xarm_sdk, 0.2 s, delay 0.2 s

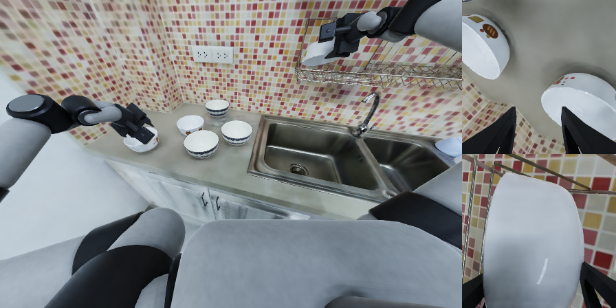R 721 -322 370, 87 9 -49, 48 4 87, 64. L 487 391 148, 58 -9 -81, -59 64 -49, 40. Base. Camera 65 61 438, 70 1 -71, 1 -100 0
right.set_servo_cartesian([721.3, -322.0, 370.4, 119.1, -0.5, 95.5])
right.set_gripper_position(603)
left.set_servo_cartesian([487.3, 390.8, 147.6, -148.9, 18.5, -126.5])
left.set_gripper_position(374)
base.move(0.0, 0.0, 0.0)

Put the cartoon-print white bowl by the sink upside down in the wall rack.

right.set_servo_cartesian([722.5, -320.6, 364.5, 119.5, -0.5, 95.6])
right.set_gripper_position(216)
left.set_servo_cartesian([484.9, 436.9, 131.9, -155.9, 11.7, -123.6])
left.set_gripper_position(379)
